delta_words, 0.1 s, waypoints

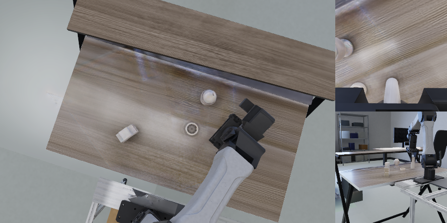R 155 771 -27, 12 98 14, 75 0 -66, 26. Camera 848, 0 100 9, 100 0 0

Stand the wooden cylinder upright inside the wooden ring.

R left 20 up 40 away 20 tipaway 7 ccw 3 tipright 6 close 26
